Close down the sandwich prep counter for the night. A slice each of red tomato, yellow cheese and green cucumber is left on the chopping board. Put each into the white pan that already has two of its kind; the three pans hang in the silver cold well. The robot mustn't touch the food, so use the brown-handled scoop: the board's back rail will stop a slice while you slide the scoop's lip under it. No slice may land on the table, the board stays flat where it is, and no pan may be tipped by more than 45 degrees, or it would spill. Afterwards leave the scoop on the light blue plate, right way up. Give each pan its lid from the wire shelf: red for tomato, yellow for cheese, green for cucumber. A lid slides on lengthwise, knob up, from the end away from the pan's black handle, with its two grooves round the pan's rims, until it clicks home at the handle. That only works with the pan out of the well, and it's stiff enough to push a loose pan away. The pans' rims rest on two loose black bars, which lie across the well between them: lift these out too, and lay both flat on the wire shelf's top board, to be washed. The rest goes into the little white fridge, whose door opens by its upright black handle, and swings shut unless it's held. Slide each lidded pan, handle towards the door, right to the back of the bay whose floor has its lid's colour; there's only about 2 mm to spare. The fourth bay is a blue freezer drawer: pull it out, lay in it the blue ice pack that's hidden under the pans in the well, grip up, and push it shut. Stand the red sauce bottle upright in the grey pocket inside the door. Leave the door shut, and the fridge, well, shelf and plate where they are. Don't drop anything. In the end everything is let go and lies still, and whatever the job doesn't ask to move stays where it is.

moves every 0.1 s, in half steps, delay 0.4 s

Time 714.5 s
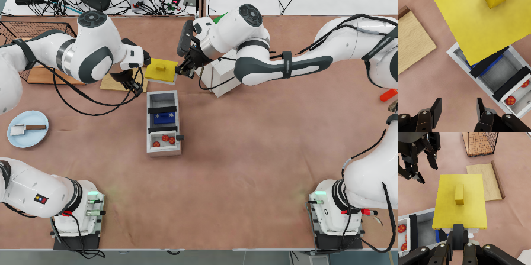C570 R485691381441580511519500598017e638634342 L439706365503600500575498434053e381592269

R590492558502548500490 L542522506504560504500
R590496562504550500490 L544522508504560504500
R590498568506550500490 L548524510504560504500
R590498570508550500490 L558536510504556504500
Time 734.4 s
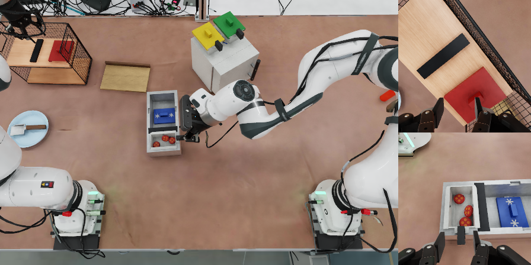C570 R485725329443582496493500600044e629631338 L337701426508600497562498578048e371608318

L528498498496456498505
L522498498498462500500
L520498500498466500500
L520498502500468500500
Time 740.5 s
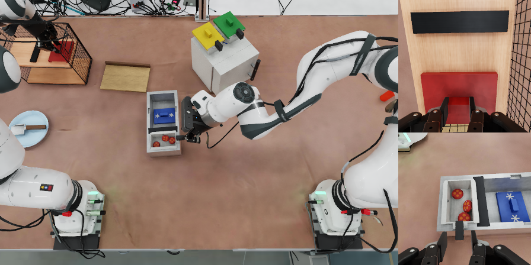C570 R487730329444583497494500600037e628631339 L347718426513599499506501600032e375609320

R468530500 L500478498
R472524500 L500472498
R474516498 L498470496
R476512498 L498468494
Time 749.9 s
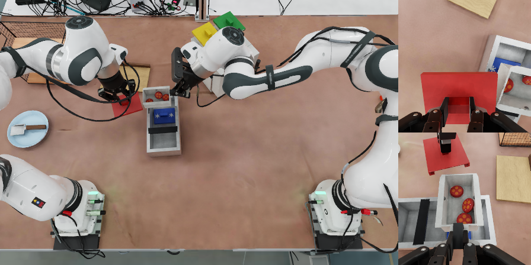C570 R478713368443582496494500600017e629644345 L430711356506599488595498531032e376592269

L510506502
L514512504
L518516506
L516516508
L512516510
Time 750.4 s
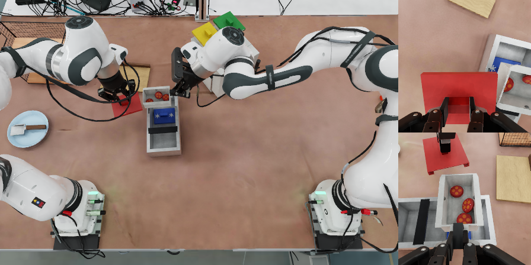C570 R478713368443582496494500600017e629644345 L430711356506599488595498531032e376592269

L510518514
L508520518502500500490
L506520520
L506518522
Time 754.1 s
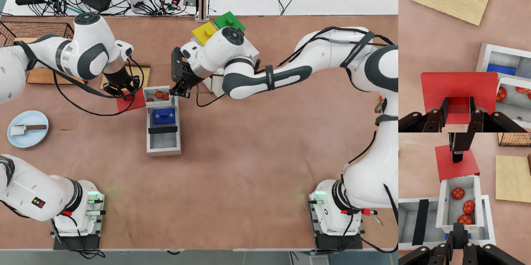C570 R477713369443582497494500600017e629644345 L432715363506599488597497525032e381592277

L498496504
L500496506500506498490
L502496508500510500490
R502502496 L504498508500512500490
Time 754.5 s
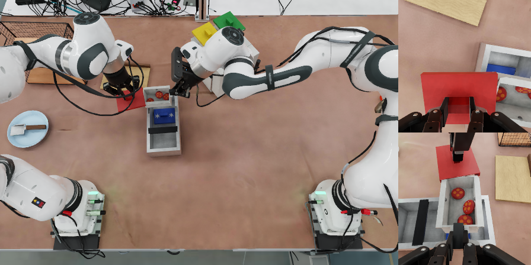C570 R477713369443582497494500600017e629644345 L432715364506599489597497524032e381592277

R502502496 L504498508498512500490
R502502496 L506500508498514500490
R502502496 L506498510498514502490
R502502496 L510498508498516502490
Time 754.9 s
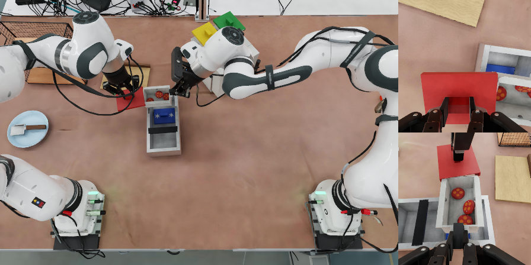C570 R477713369443582497494500600017e629644345 L432715364507599489598496520032e381592277

R502502496 L514498508500516502490
L518498506500512502490
L520496504498508502490
L522496502498506500490
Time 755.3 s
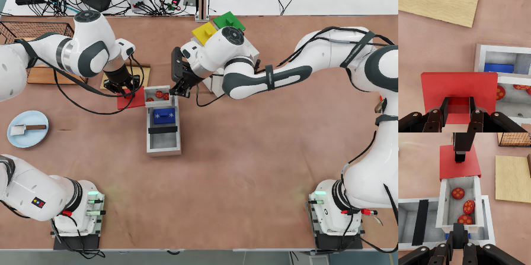C570 R477713369443582497494500600017e629644345 L433715365506599488599495513032e381592278

L518496500
L514496500
L510496498
L508496498
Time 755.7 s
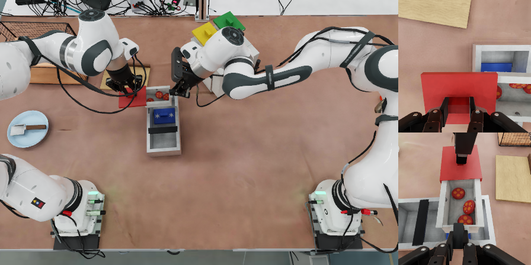C570 R477713368443582497494500600017e629644345 L435715366505599488600496507032e382592280

L508496498
L508496498
L508496498
L508496498
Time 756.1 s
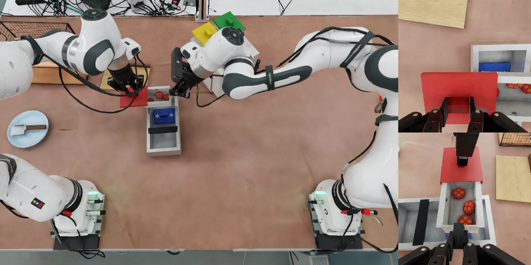C570 R477713368443582497494500600017e629644345 L436715367505599488600496506032e383592280

L508496498
L506498498
hold
hold
hold
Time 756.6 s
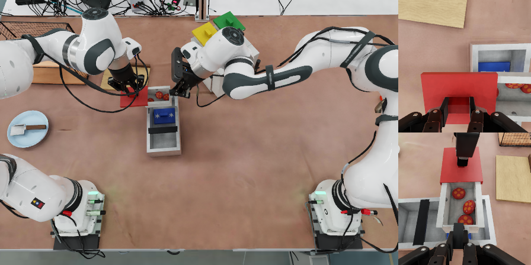C570 R478713368443582497494500600017e629644345 L436714367505599488600496505032e383593281

hold
L516498500
L532498500
L546498500502500498490
L556500502
L558502502
L558506502
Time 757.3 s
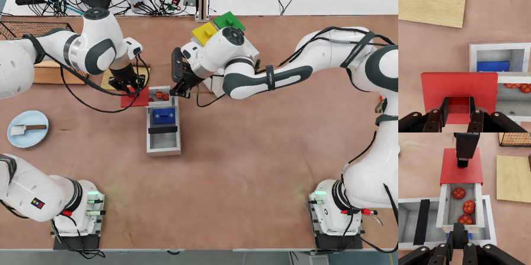C570 R478713368443582497494500600017e629644345 L437714366504599488600496505032e384593281

R500500504 L560506502
R498500504 L560506502502500496490
R498498504 L548506500
R498496504 L544506500
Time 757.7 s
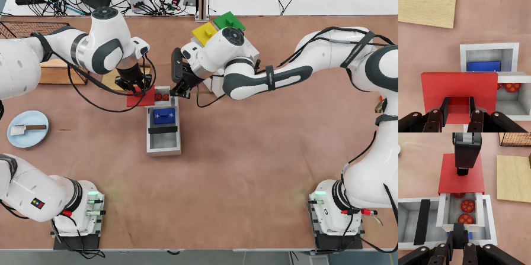C570 R478713368443582496494500600017e629644345 L444713367504599489600496504032e386593282

R498496504 L538506500
R498496504 L538506500
R496496502 L534506500
R496496502 L532506500
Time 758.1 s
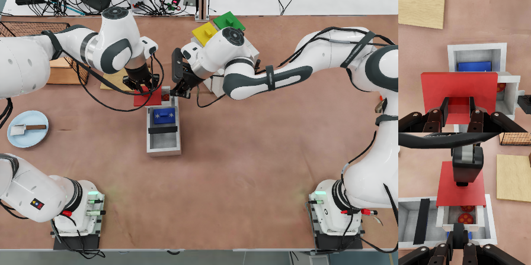C570 R478714368443582496494500600017e629644345 L451713367505599489600496504032e388594285

R496496502 L530506500
R498496502 L526506498
R498498502 L528506498
L528506498
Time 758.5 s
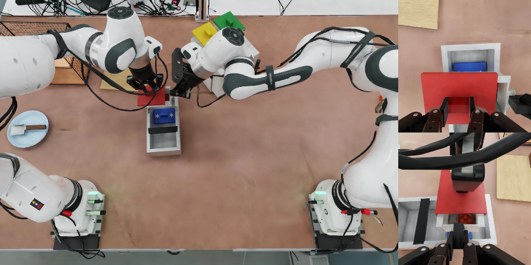C570 R478714368443582496494500600017e629644345 L454713367505599489600495504032e389594286

L526506498
L522506498
L516506496
L514506496
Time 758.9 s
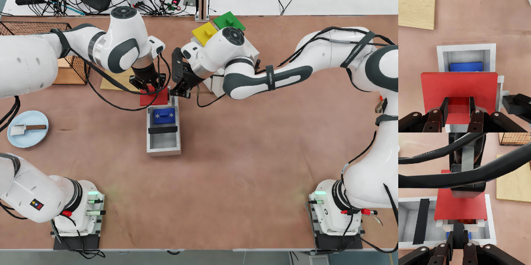C570 R478713368443582497494500600017e629644345 L457713368505599489600495504032e390594287

L512506496
L510508496
L508508496
L504508496
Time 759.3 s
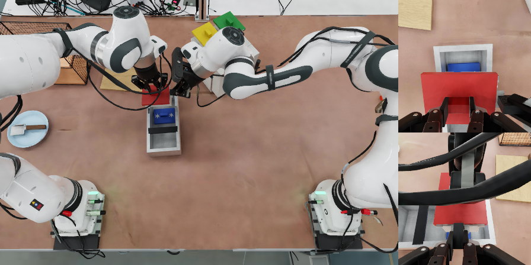C570 R478713368443582497494500600017e629644345 L458713368505599489600495504032e391595288

L504506496
L502506496
R496498498 L502504496
R496496498 L502504496
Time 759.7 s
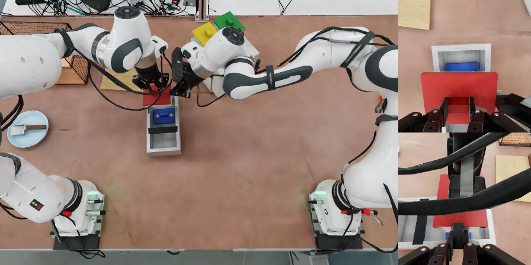C570 R478713368443582497494500600017e629644345 L459713368506599489600495504032e391595288

R496496498 L500502496
R496496498 L500502496
R496496500
R496496500
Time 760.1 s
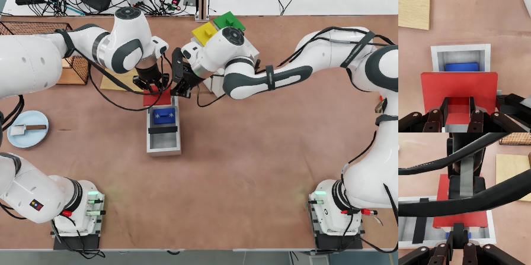C570 R478714368443582497494500600017e629644345 L459714368506599489600495504032e391595288

R496496500
R496496500
R496496500
R496496500 L500498498500502500521
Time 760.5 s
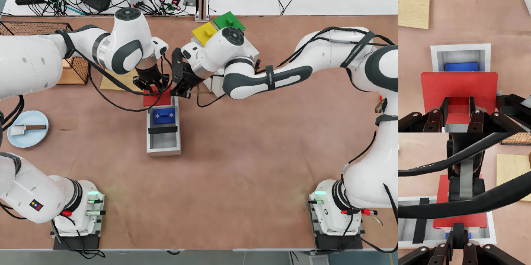C570 R478714368443582497494500600017e629644345 L460714367506599489600494504032e391595288

R496496500 L500498498500502500521
R496496500 L500498498500502500522
L498498500500502500514
R506502504 L490498502
R506504504 L490498504
R506504504 L490498504
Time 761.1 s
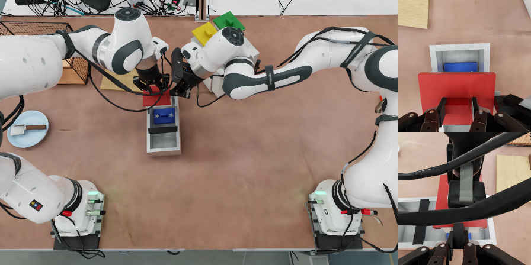C570 R477713368442582497494500600017e629644345 L460714367507599489600494504046e391595288

R506504504 L490498504
R506504502 L490498504
R506506500 L490498504
R506506498 L490498504
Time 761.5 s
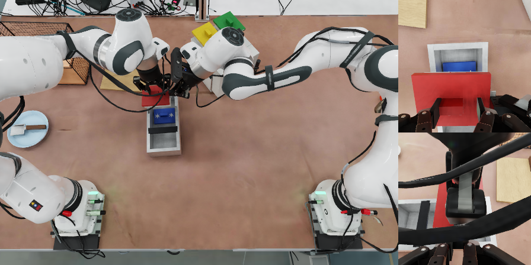C570 R477713368442581497494500600017e629644345 L461714367507599489600494504053e392595288

R506506498 L492498502
R506506498 L492474498
R506504498 L492448496
R504504498 L472434494500508502500
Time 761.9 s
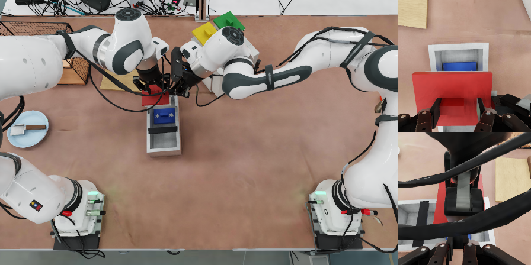C570 R477713368442581497494500600017e629644345 L460714367507599489600494504053e391595288

R504502500 L454430496502516502500
L428446496504526502500
L410466494504532502500
L398484490504538504500
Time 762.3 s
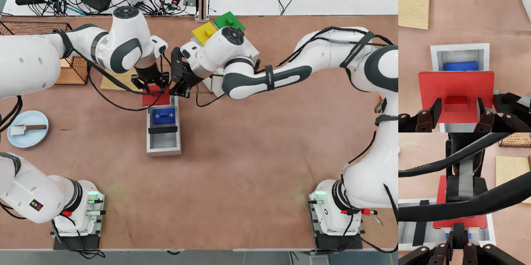C570 R477713368442582497494500600017e629644345 L459712367507599489600493503053e390594287

L392492486506540504500
R518474500 L408498480506546504500
R532448502 L424500474508550504500
R548424502 L452506466508552504500
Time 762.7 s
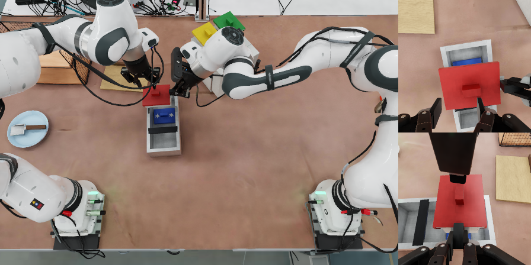C570 R477713368443582497494500600017e629644345 L451703367507599489599492491053e385593281

R558410502 L472510460508554504500
R570414498 L494514458510554504500
R576422492506500496490 L510518458510554504500
R586438482506506496490 L524522458512556504500
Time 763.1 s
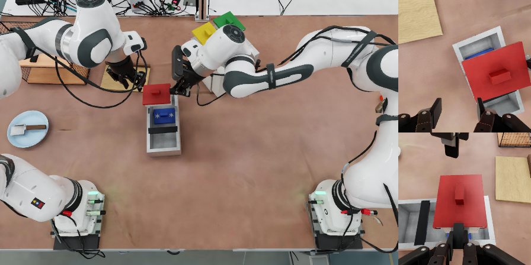C570 R478710369442581496495501600017e631643345 L439703365506599489594491468053e380592275

R594452474506510494490 L532522458512556504500
R600474466506518494490 L534524458512556502500
R604488460504524494490 L534522460512556502500
R604500456506526496490 L532522460512556502495
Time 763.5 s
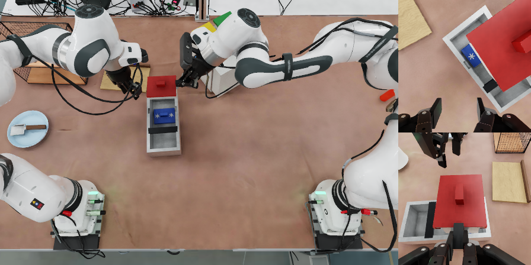C570 R486697369441580495495502600017e640639344 L438705359504599490582491444053e378592271

R602504458506528496490 L532520460512556502495
R600506460508530498490 L532520460512556502495
R598506464510530498490 L534520460512556502500
R596506468512530498490 L534520460512556502500
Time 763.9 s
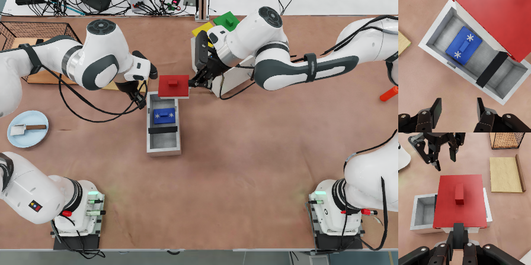C570 R499691364442581498502503600017e653632339 L444709352502600492563493423053e378592269

R594506468512530498490 L536522460512556500500
R586504472512528498490 L540530464512550500500
R576500478512526500490 L542534472512542500500
R560498486512522502490 L538534480510534502500
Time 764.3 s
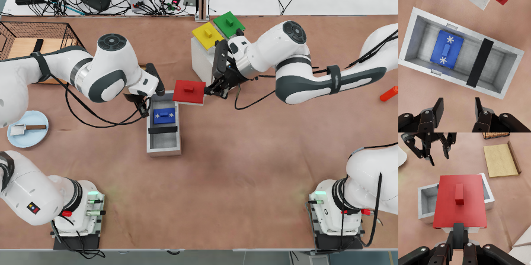C570 R514692356443582504514505599017e665624330 L449712346500600494539494408048e378592269

R536496496512516502490 L528528490508522502500
R526494500510512502490 L526530500506514504500
R518490504510510504490 L526530506504508504500
R516488506512510504490 L526530508504506504500
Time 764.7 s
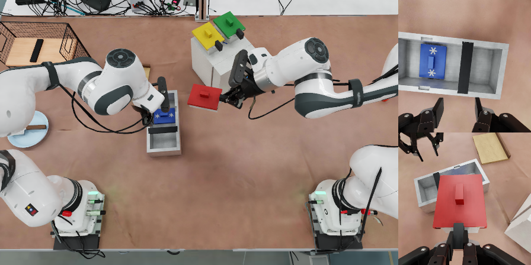C570 R527694350446583511526504596017e675619320 L455716340501600497516497401048e378592268

R516486508512510504490 L528528508504506502500
R514486508512510504490 L528526508504506502500
R512484508510510504490 L528522510504506502500
R510484508510510506490 L528520508504504504500
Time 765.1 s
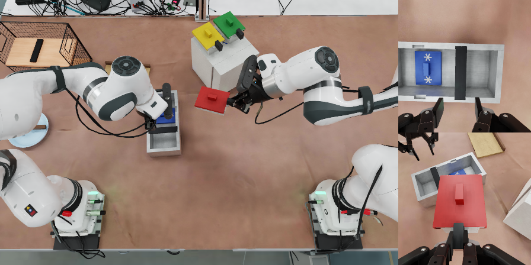C570 R533695347447584514531504595017e680617314 L458719338501600499510498401048e380592270

R510484508510508506490 L530520510504504504500
R506484510510506506490 L526516510504504504500
R500482512510504506490 L524512510
R494480514510504506490 L520510508
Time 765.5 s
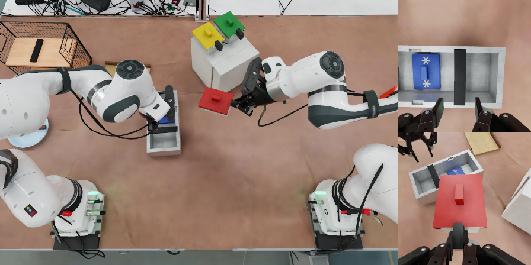C570 R536695346448584516535503594017e682617311 L459722338501600499509499400048e382592272

R492480516510504506490 L518506508
R490480516510504506490 L518506508
R492480516510502506490 L516504508
R492482514508502506490 L516506506
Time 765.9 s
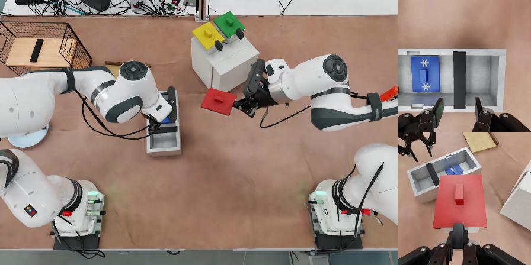C570 R538696345449584517536503593017e684616309 L461724338501600499508499400048e384592273

R496488512506502504490 L512506504
R498494508 L506504502
R498498506
hold
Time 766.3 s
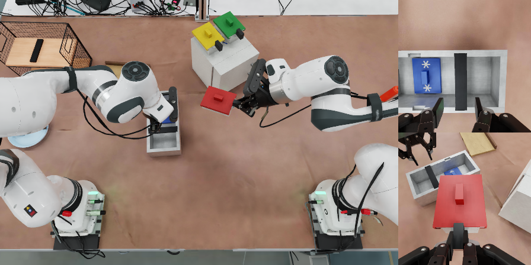C570 R538695346448583520537501593017e684616309 L462724339500600500507500400048e385592274

L496496500
L496496500
L496496500
L496496500
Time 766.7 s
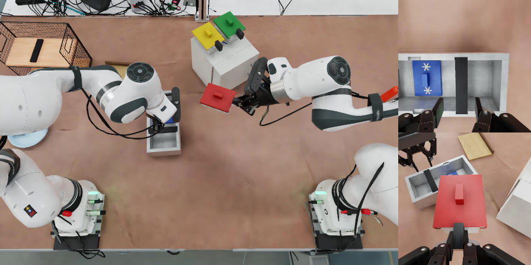C570 R537693347446582522538500593017e684616309 L463725339499600500507500400048e386592275

L496496500
L496496500
L496496500
L496496500
L496496500
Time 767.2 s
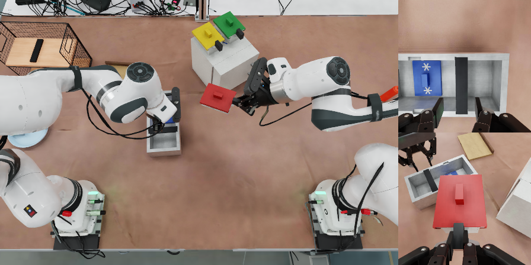C570 R537694347447582522538500593017e684616308 L463725339499600500507500400048e386592276

L496498500
L496498500
L496500500
L496500498
L494502498
L494502498
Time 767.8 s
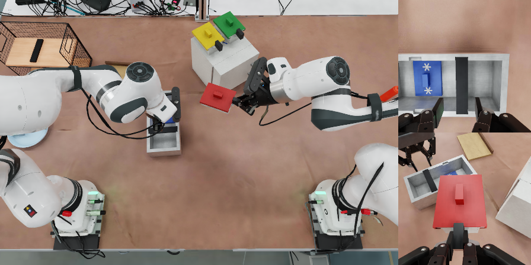C570 R537693347447582522538500593017e683615308 L463725339499600500507501400048e386592275

L496530498
L498556498
L502552500
L506566500
L512568504
L514568504
L514556504
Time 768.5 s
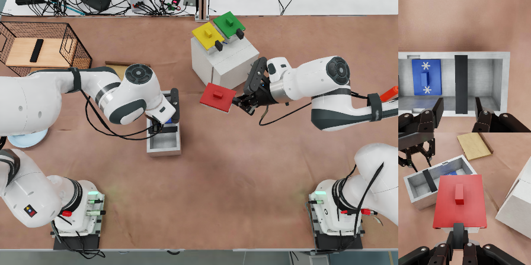C570 R537693347447582522538500593017e683615308 L462727339499600501507501400048e387592276

L512550504
L512544506
L512540506
L512536504
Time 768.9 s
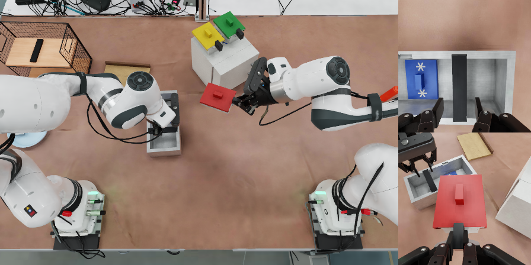C570 R537693347447582522538500593017e683615308 L462734339500600501507501400048e390593279

L510534504
L510534504
L510534504
L510536504
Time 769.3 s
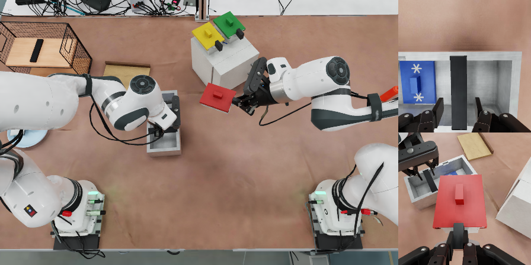C570 R537693347447582522538500593017e683615308 L462739339499600501507501400048e393594282

L510532502
L510528502
L508522502
L508518504
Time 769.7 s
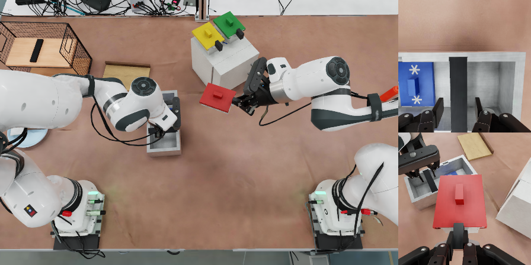C570 R537693347447582522538500593017e683615308 L462741339499600501507501400048e395595284

L510516504
L510516504
L508514502
L508512502
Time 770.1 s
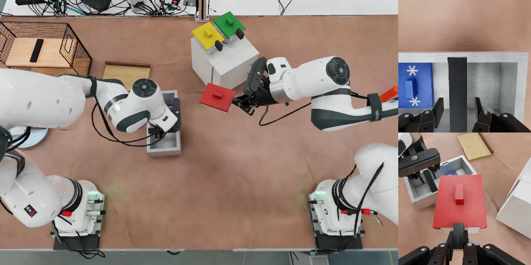C570 R537693347447582522538500593017e683615308 L462743339499600501507501400048e396595285

L508506502
L508500502
L506498502
L502496502
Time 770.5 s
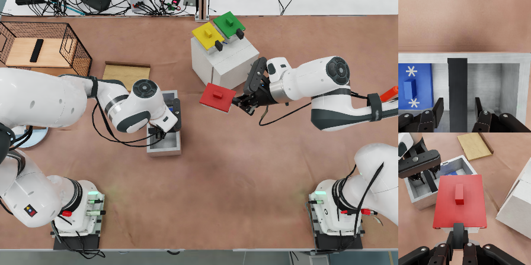C570 R537693347447582522538500593017e683615308 L462744339499600501507501400048e397595286

hold
L496498498
L496498498
L496498498
